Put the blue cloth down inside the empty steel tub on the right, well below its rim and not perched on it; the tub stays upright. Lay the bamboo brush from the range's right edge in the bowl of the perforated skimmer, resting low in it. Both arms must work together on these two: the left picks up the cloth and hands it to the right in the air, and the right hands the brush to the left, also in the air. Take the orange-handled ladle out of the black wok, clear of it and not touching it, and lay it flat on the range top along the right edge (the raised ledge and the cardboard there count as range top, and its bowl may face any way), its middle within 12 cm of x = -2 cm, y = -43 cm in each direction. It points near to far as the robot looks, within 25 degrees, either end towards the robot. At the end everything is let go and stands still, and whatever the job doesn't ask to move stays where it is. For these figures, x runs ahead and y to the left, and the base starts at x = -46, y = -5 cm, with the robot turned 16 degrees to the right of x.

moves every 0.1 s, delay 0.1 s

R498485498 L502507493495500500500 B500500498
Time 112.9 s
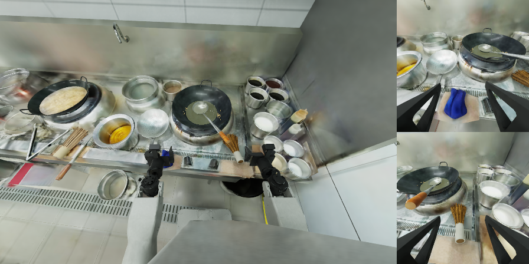C557 R574651323497535594600502502089e569641164 L452653324499536593600501501089e459641164 E500558

R496473495 L505514485490501500500
R489464493500498500500 L505517481487502500500
R484467492500496500500 L506517480487502500500
R484473492500495500500 L506516482488502500500
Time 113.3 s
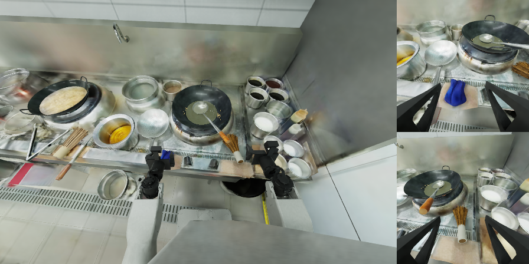C557 R570638321495535594600502504089e570641163 L453661317499551586600501500089e458640163 E500558

R480477491499492500500e517498498 L506515483489502500500e490497495
R475480490499490499500 L506515482488502500500e490497495
R472481491499489499500 L505515482488502501500
R472482491499488499494 L505514483488501501500
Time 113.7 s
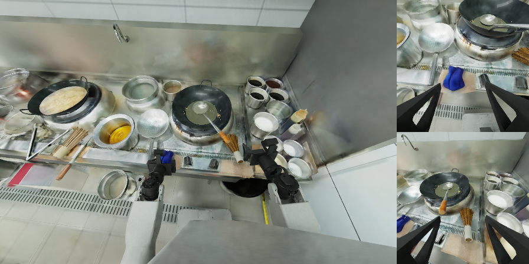C557 R560629317484536592599501516089e576641163 L454668311500566575600502498089e456640161 E500558

R470483491500487499494 L507515482488502500500
R472484492500488499500 L506514483489502500500
R471484493500488499500 L505515483488501500500
R470483493500487499500 L506516482487501500500
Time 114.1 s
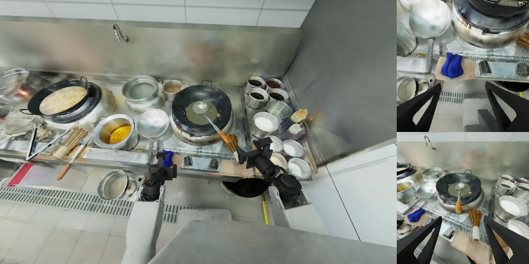C557 R548623313469536588594501533083e583640165 L456674304500577564600502498089e452638161 E500558

R472482492499487499500 L505515482487503500500e388478518
R473481493500488499495 L501517479484503502500e377478528
R472480494501488499495 L501522474481503502500e375476538
R472483494500488500500e522503524 L503526470479504502500e385476541
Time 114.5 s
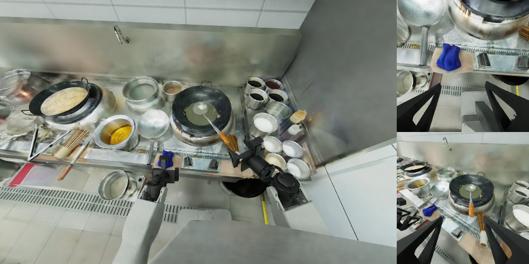C557 R536619309454537581587500549078e590641170 L458680301502582557600500498089e436637164 E500558

R486490498500494499500e517501517 L501524472481503502500e400476539
R492493499500496499500 L497526469479503503500e416478537
R491495499500496499500 L497525469480503503500e428479536
R489495498499495500500 L497522473482503503500e442482532
